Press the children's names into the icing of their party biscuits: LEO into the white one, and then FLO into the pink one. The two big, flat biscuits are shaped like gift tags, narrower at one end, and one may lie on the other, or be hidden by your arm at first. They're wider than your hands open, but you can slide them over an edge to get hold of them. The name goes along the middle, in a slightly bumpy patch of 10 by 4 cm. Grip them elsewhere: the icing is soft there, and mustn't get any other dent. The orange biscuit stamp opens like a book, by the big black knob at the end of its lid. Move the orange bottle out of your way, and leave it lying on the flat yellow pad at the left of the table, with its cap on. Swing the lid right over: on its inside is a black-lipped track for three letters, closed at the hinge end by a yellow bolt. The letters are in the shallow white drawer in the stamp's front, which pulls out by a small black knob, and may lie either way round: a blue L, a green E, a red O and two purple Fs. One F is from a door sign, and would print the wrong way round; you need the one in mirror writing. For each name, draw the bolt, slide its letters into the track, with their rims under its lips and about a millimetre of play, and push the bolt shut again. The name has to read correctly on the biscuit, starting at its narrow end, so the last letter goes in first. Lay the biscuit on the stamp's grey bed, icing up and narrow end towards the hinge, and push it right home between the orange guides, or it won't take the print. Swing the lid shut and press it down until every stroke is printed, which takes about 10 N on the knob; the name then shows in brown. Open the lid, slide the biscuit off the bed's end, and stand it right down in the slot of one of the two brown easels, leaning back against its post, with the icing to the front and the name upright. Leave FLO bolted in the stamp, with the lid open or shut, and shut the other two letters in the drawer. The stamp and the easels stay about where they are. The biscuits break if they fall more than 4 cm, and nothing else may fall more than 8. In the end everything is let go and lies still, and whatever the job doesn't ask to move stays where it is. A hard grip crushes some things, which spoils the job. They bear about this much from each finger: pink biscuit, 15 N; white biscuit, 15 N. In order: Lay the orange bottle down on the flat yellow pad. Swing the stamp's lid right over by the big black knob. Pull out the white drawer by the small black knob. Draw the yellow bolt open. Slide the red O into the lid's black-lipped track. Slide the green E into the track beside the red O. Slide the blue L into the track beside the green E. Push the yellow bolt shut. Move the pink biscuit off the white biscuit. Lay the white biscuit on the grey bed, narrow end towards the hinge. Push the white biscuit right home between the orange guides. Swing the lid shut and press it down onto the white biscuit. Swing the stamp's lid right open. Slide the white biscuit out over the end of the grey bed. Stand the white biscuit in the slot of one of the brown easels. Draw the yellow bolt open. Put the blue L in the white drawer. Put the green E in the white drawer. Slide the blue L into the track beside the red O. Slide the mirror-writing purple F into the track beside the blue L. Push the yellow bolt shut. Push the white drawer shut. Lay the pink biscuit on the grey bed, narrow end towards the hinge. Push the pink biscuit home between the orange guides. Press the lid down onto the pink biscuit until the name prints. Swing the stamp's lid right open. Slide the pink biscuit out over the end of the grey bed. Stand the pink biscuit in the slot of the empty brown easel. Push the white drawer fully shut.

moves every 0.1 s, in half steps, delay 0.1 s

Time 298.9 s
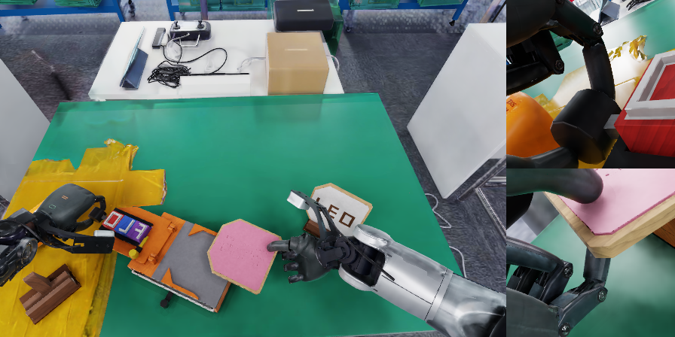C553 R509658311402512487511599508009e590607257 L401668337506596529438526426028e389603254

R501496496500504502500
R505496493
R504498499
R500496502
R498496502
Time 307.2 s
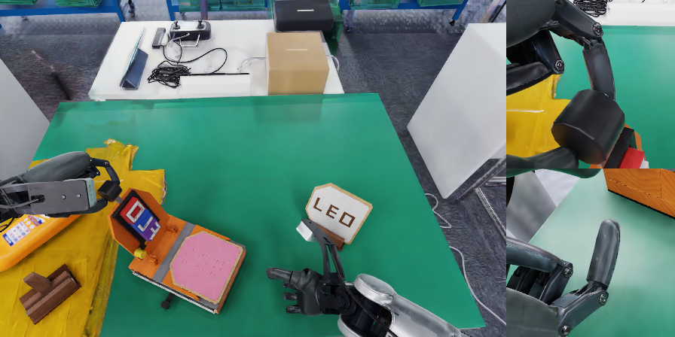C553 R510663298401512506513598514028e592617240 L438615321562579503458536417028e376602242

L609482456494500475490
L611498455497500484490
L611510455501500494490
L605528457
L601540458502502500490
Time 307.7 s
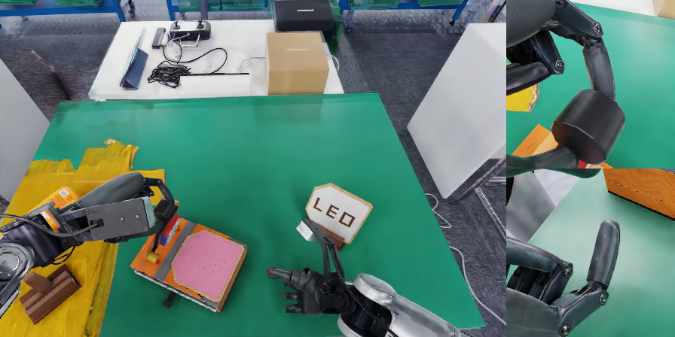C553 R510663299401512506513598514028e592617240 L466618310570572501462538416028e389612240

L594556461503500503490
L588568464504500507490
L575580469508500517490
L566586473511500524490e560524485
L551588481509500521490e555520482
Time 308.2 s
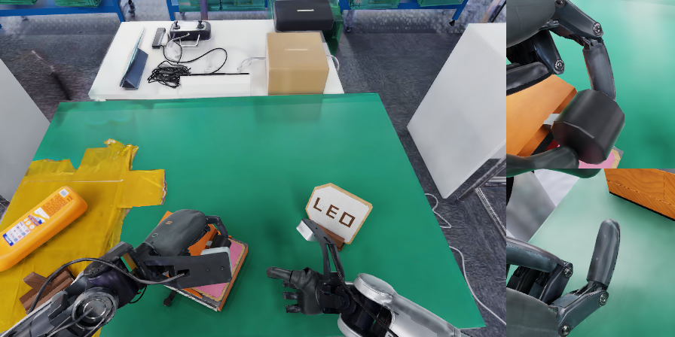C553 R510663299401512506513598514028e592617240 L487637301559580506457538418028e403620236

L538588488505498513490
L523578493504498507490
L513568495501500506490
L506554499501500506490
L502544502504500507490
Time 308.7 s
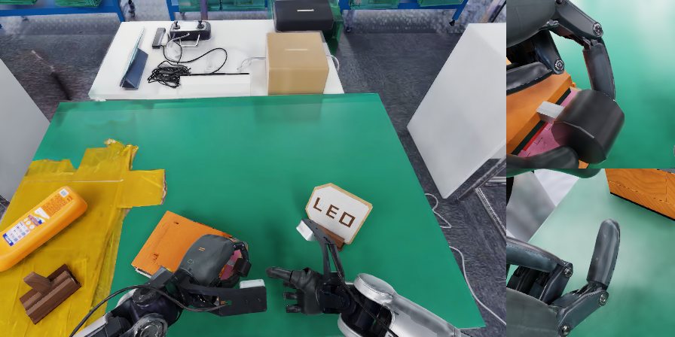C553 R511663299401512506513598514029e592617240 L494656298553585509454537419028e412623234

L497530503
L495522503
L494520499
L493522495494498501490
L500500500500500500490
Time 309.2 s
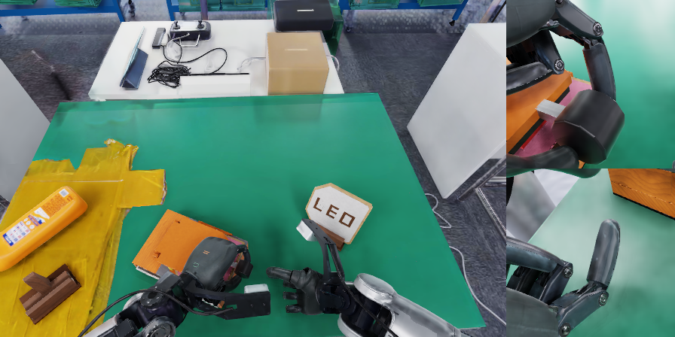C553 R511663299401512506513598514029e592617240 L495659300551585512453539421028e414623234

L500500500
L500492500
L500492500
L500492500
L498500500
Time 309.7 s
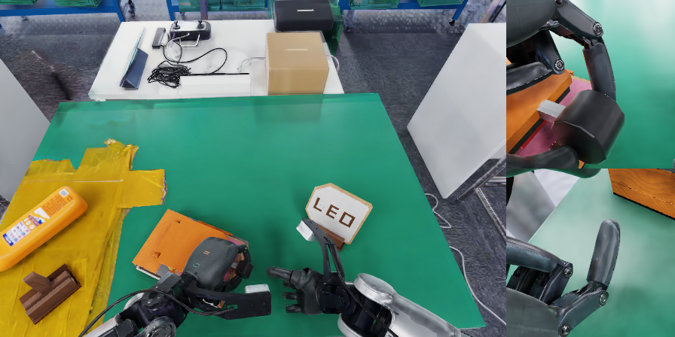C553 R511663299401512506513598514029e592617240 L495659299550586512453538420028e414623234

L496504499
L496506499
L494508499
L494508499
L491510498
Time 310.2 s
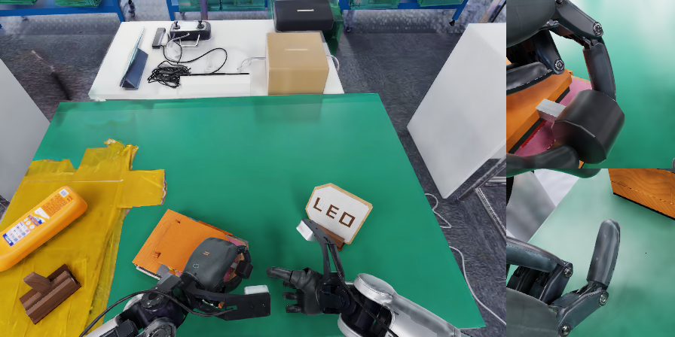C553 R511663299401512506513598514029e592617240 L495659299551585513453540421027e414623234

L491512498
L489514498
L489514498
L489514498
L491514498
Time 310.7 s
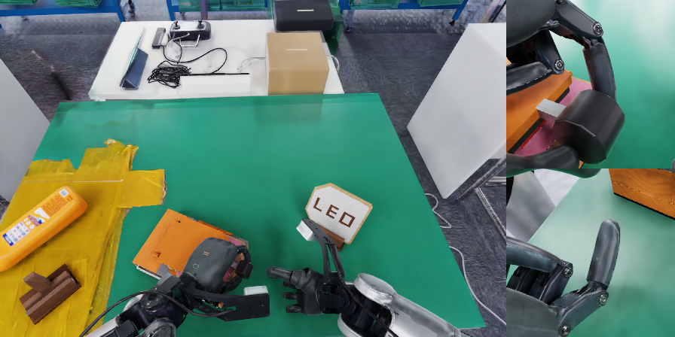C553 R511663299401512506513598514029e592617240 L495659299552585513453541422028e413622234

L491512498
L491512498
L491512498
L491512498
L491512498
L491512498
L491512498
L491512498
L491512498
L491512498
L491512498
L491512498
L491512498
L491512498
L491512498
L491512498
L484472503491500496490
L480430511488502490490
L467376526491502486490
L455340538492502481490
L434354545495500478490
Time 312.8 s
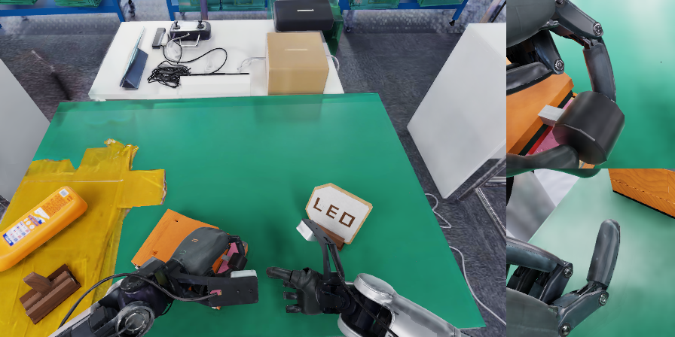C553 R511663299401512506513598514029e592617240 L489639301559581501454534418027e406620236

L423380543500498480490
L413404543500496482490
L406416547498498480490e453478510
L398432551502498489490
L393442554
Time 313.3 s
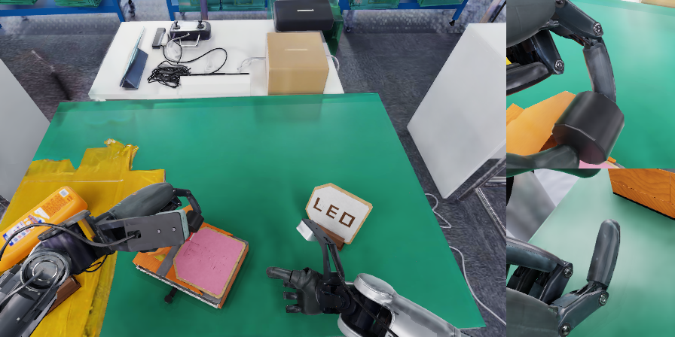C553 R511663299401512506513598514029e592617240 L467617311570571498460537416027e394614241

L385460556504498501490
L383472556505498503490
L383490556509496512490
L383504554512496520490
L384520552517496531490
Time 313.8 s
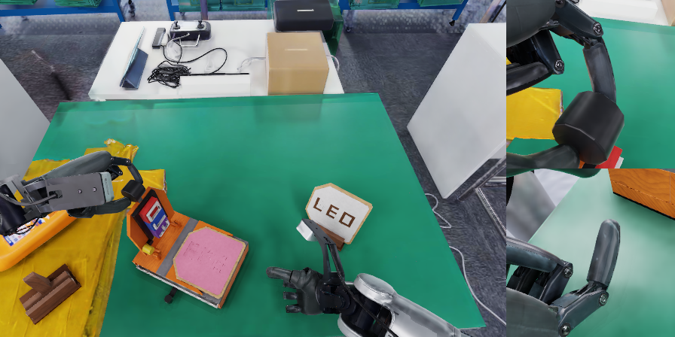C553 R511663299401512506513598514029e592617240 L439615324564577502457538418027e381605244

L387532547519496539490
L397548543519498541490
L402558540519498541490
L413572533518498537490
L420582530516498535490
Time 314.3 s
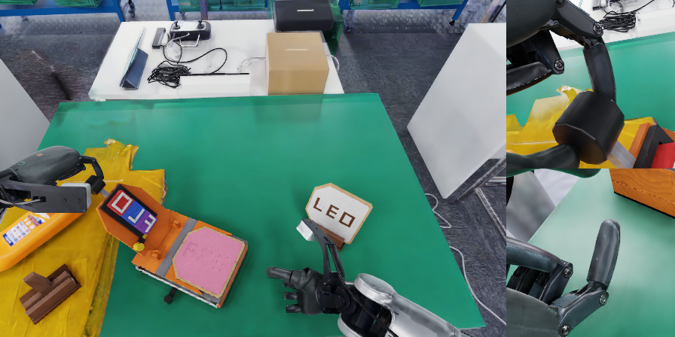C553 R511663299401512506513598514029e592617240 L414630334532593517445533423026e376598247

L434590525515498532490
L445596520512498528490
L464594512508498519490
L475588507507498513490
L486576503504498509490
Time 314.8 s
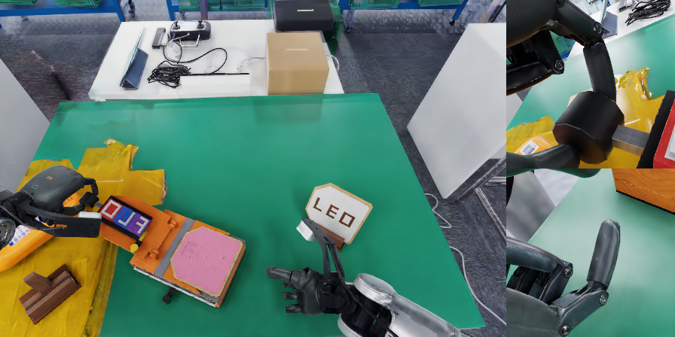C553 R511663299401512506513598514029e592617240 L402656338511596526439527426026e382601250

L494562501501498506490
L498548500501498504490
L500540500503498503490
L502522500
L504508501
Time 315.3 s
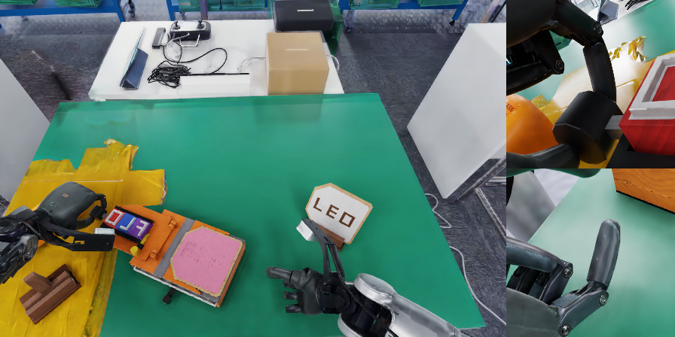C553 R511663299401512506513598514029e592617240 L401667338507595529438527426026e390603255

L502506500
L502504498
L501502496
L501502494
L501502496
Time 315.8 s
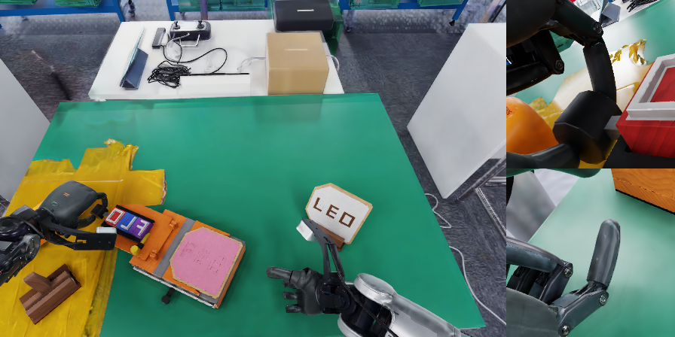C553 R511663299401512506513598514029e592617240 L402667339506595529439527426026e391603255

L499502496
L499502496498502500526
L499502496498502500526
L500502498498500500516
L499494504
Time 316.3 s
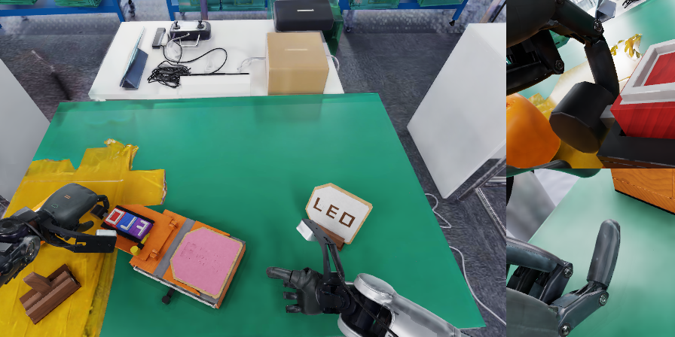C553 R511663299401512506513598514029e592617240 L402669337506596527438525426043e391604255

L499494506
L497496503
L500498502
hold
hold
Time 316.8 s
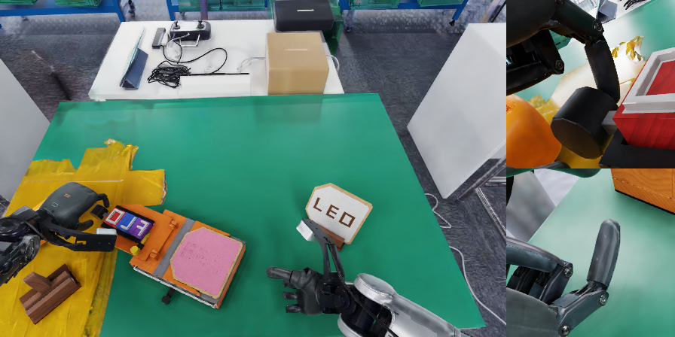C553 R511663299401512506513598514029e591618239 L402668338506596528438526426043e391603255

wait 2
R482474510515508511500
R463448520531516522500
R438416526544520531500
R425398533551524538500
R443426521533516528500e434526469
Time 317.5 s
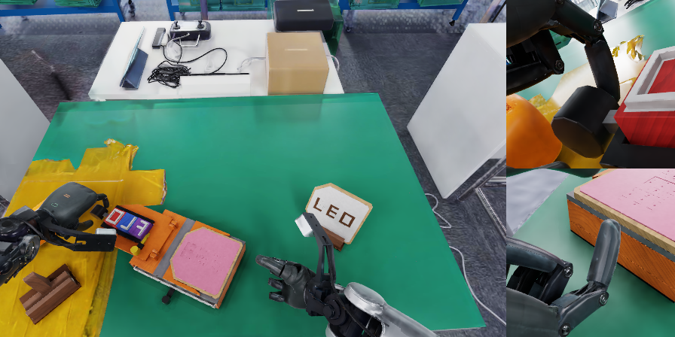C553 R500647305403487521497590543029e586621235 L402668338506596528438526426043e391603255

R469466509513508514500e454516475
R495496503501504504500
R505508497495498497500
R508508498495498497500
R504502501
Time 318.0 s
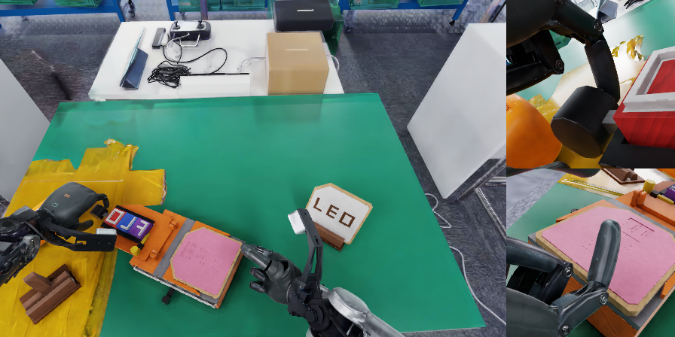C553 R497644305404482522494589546029e579624232 L402668338506596528438526426043e391603255

hold
hold
R521514504485500507500 L499496506500502500500
R541528508472500514500 L501492512
R574552513458500521500 L503490512
R591564515447500530500e520500481 L501496504
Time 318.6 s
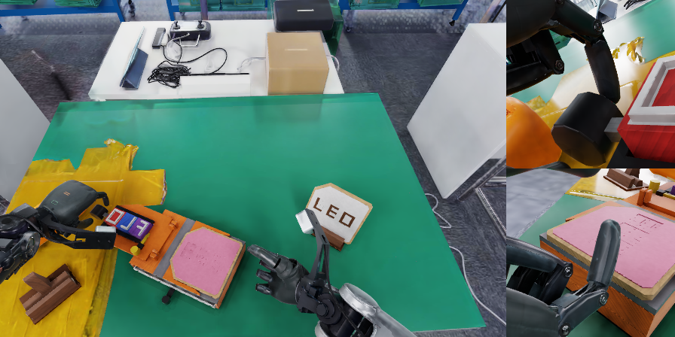C553 R504649306406476525483595527029e582624231 L402667340507596528438526426043e392603257

R577552514463502518500e506502482 L500500500500502502492
R545530509480502511500 L500500500500502502492
R511506502495500503500 L502498502502502500484
R496496501503502497500 L502498502502502500484
R494494499e488504492 L500500500500500500484
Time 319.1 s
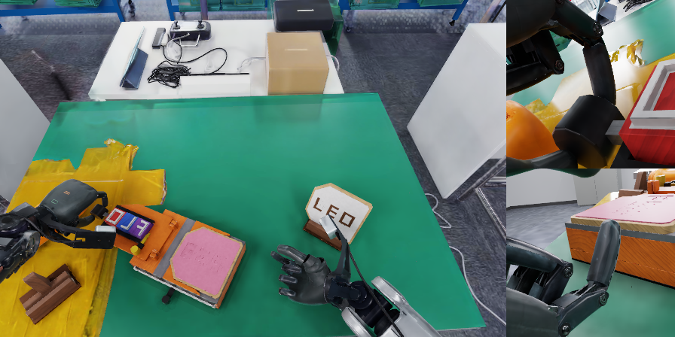C553 R514656308409472530475596512029e584624229 L402667339506596528438526426028e392602257

R495500497e490504492 L502498502500500500485
L502498502500500500492
L500498500500502500492
L500498500500502500492
hold
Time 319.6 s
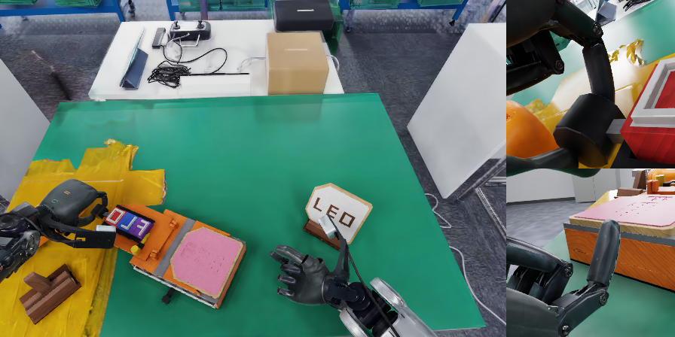C553 R513656308409472530475596512029e583624228 L402667339506596528437526426028e392602257

hold
hold
L504456499499500494490
L506414499496502489490
L517370492494502481490
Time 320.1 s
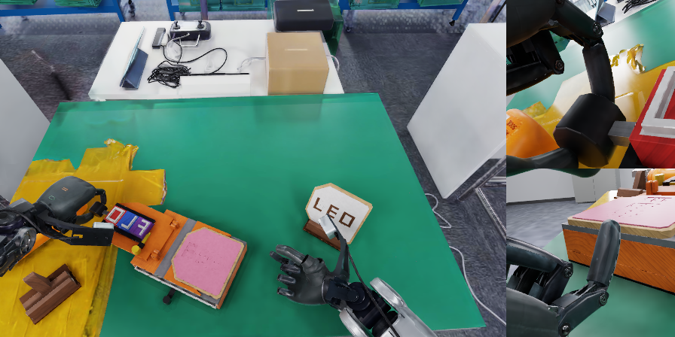C553 R513656308409472530475596512029e583624228 L403658339510596526438526426028e386601254

L526344488493502475490
L545358480492500473490
L554380476490498473490
L565400471487498466490
L573412468485498458490
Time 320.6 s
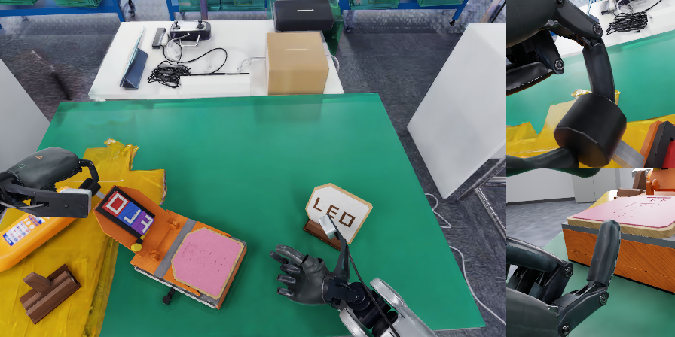C553 R513656308409472530475596512029e583624228 L417626333536592514446533423028e376598247

L582428464485498460490
L592436464488498462490
L602452460488500462490
L607464456488500462490
L611480454492498473490
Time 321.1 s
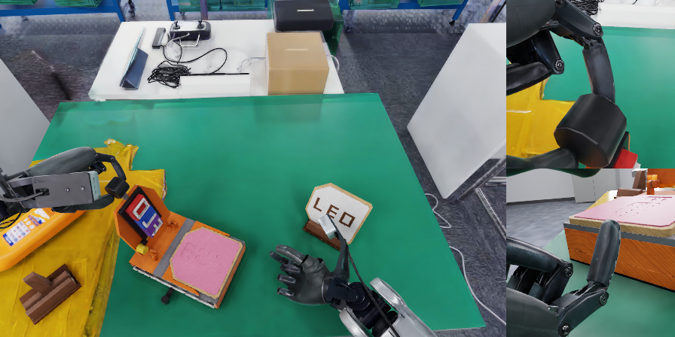C553 R513656308409472530475596512029e583624228 L442614322565576501459537417028e382606243

L612492451496498482490
L612510451498500490490
L612524449
L608542452
L602554453502502500490
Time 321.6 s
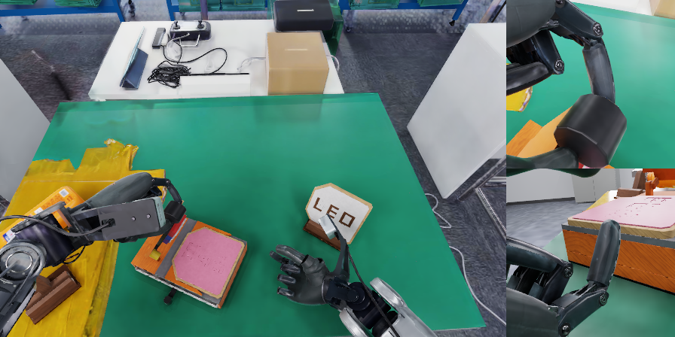C553 R513656308409472530475596512029e583624228 L469619310570572501462538416028e395616238

L593570457504500511490
L586582461509500523490
L570592466507500523490
L557594471506500519490
L539588479503500514490
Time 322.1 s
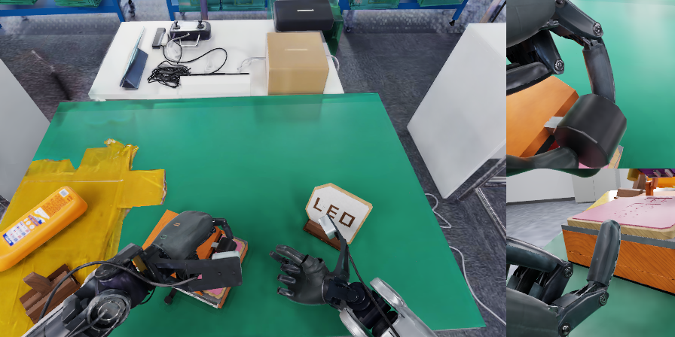C553 R513656308409472530475596512029e583624228 L489640302557582508456539419028e408622234

L526580486502500510490
L516570490500500508490
L509560494500500508490
L503546495
L498536498
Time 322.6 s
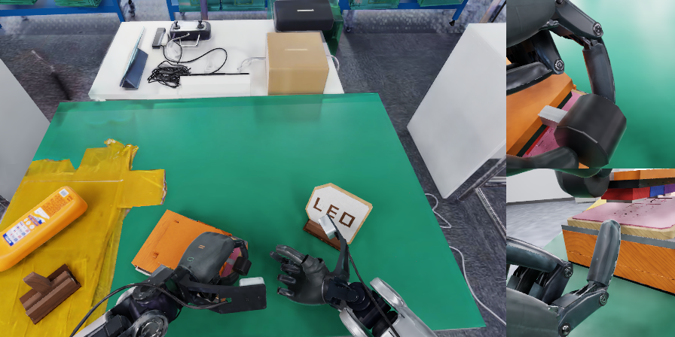C553 R513656308409472530475596512029e583624228 L494655300553584509454538420028e413623233

L494518499
L492504500
L492500502
L492504502
L494506501
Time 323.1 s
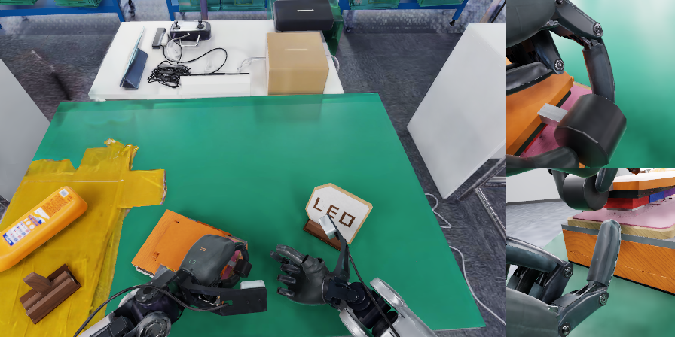C553 R513656308409472530475596512029e583624228 L494656300553585509453538420028e414623233

L494504501
L492504502
L492506502
L494506501
L494504501
L494504501
L496504501
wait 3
L500508500
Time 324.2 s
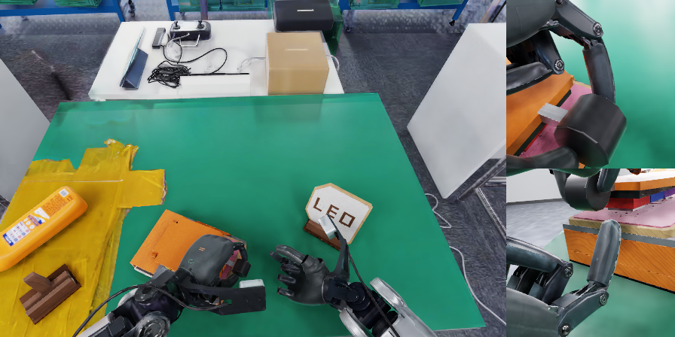C553 R513656308409472530475596512029e583624228 L493656300552585509454537419028e414623233

L502516500
L504514499
L506506499
L505508497
L507510494
